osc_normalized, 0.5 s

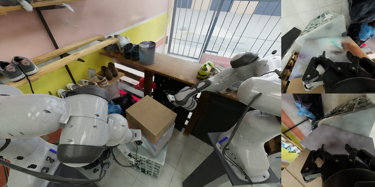R 408 -185 -247, -9 67 -73, -65 -60 -47, 88. L 207 28 -244, 40 -26 -88, 73 67 14, 88. Camera -235 0 624, 73 -3 -69, -6 -100 -2

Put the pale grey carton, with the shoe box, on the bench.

[-0.082, 0.060, -0.002, 0.000, 0.000, 0.000, -0.99, 0.066, -0.097, -0.003, 0.000, 0.000, 0.000, -1.00]
